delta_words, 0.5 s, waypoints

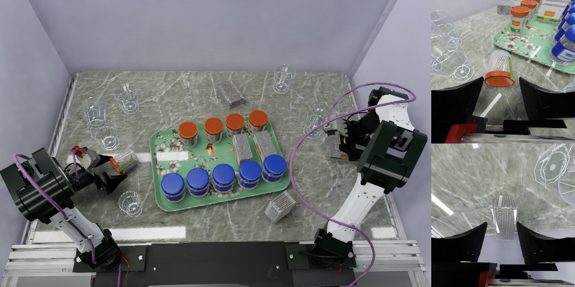R 468 899 522, -28 96 1, 12 3 99, 72. L -312 923 461, 74 18 65, 66 0 -75, 86. Camera 962, 2 86 51, 100 -2 0

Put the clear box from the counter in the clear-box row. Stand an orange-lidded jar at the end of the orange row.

R right 4 down 9 away 8 tipaway 1 tipright 1 close 1 L left 2 down 3 away 1 tipnear 1 tipleft 1 open 1
